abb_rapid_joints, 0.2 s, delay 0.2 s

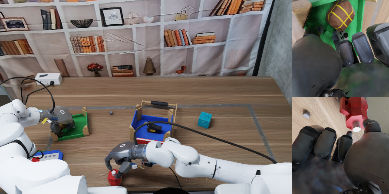R joints -29 -36 -71 -122 -41 -18 31, 332 166 78, -14 22 -97, -84 -55 0, 32, tips -62 -142 232, -59 -184 231, -28 -136 138, -7 -141 132, 7 -152 120. L joints -2 49 66 -31 91 -48 42, 598 427 26, 20 27 -94, 81 -58 1, 23, tips -63 150 220, -63 182 219, -32 148 126, -15 158 120, 5 162 111. Camera -182 47 963, 73 -2 -68, -4 -100 -1
T_ROB_R: MoveAbsJ [-29.1,-36.2,-70.9,-121.7,-41.3,-18.1,31.1], vmax, fine, tool0;
T_ROB_R: g_MoveTo 32.4;
T_ROB_R: Set_thumb [-61.6,-142.4,231.7];
T_ROB_R: Set_index [-59.1,-184.5,230.9];
T_ROB_R: Set_middle [-28.1,-136.2,137.7];
T_ROB_R: Set_ring [-6.8,-140.8,132.5];
T_ROB_R: Set_little [6.8,-152.2,120.4];
T_ROB_L: MoveAbsJ [-1.6,48.5,66.4,-31.4,91.1,-48.4,42.3], vmax, fine, tool0;
T_ROB_L: g_MoveTo 23.3;
T_ROB_L: Set_thumb [-62.9,150.3,219.7];
T_ROB_L: Set_index [-62.5,182.2,219.2];
T_ROB_L: Set_middle [-31.6,148.0,125.6];
T_ROB_L: Set_ring [-15.5,157.6,120.3];
T_ROB_L: Set_little [4.6,161.9,111.2];

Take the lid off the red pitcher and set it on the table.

T_ROB_R: MoveAbsJ [-29.1,-35.9,-71.2,-121.1,-41.4,-17.6,30.9], vmax, fine, tool0;
T_ROB_R: g_MoveTo 10.8;
T_ROB_R: Set_thumb [-55.7,-152.4,228.4];
T_ROB_R: Set_index [-55.3,-174.5,228.1];
T_ROB_R: Set_middle [-28.2,-136.2,137.6];
T_ROB_L: g_MoveTo 25.8;
T_ROB_L: Set_index [-62.3,181.7,219.0];
T_ROB_L: Set_middle [-31.6,148.0,125.5];
T_ROB_L: Set_ring [-15.5,157.7,120.2];
